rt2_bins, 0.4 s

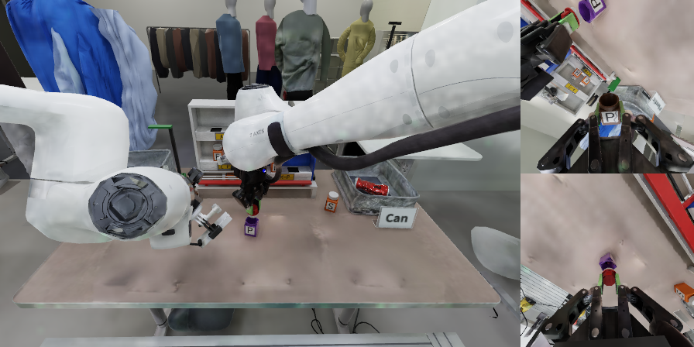R 442 17 107, 0 0 -100, 73 -68 0, 27. L 394 189 200, 80 12 -58, -53 61 -60, 39. Camera -58 15 561, 83 -3 -55, -2 -100 2

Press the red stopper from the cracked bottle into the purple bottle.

0 128 130 127 128 128 127 255 119 168 149 120 148 142 255
